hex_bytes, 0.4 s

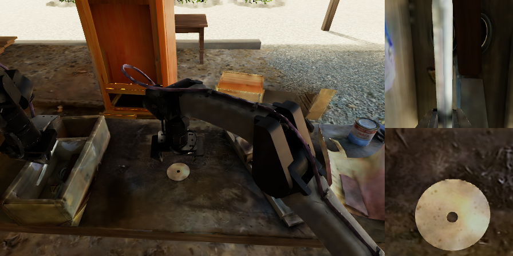R -46 495 478, -4 98 20, 100 4 5, 89. L -379 434 413, -5 98 21, 100 5 1, 9. Camera 558, 0 62 78, 100 0 0

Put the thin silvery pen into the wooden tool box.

7E87FC94D7C97C07F7030787822ABE7895EA7FFFFF
